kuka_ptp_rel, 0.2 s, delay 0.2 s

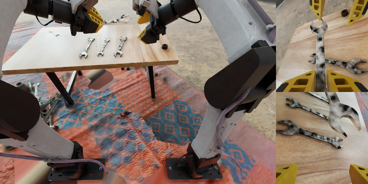R joints 13 103 124 -70 -40 -74, 381 -18 373, 34 75 -57, 86 -1 50, 62. L joints 6 89 110 -65 55 72, 359 122 405, 50 -76 -41, -82 -26 -51, 12. Camera -88 -3 554, 66 -1 -75, -1 -100 1

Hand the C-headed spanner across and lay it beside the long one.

R: PTP_REL {A1 1.70, A2 0.27, A3 0.47, A4 1.10, A5 0.57, A6 1.12}
R: GRIP(62.1)
L: PTP_REL {A1 0.10, A2 0.33, A3 -0.33, A4 -0.78, A5 -1.45, A6 -0.05}
L: GRIP(0.0)
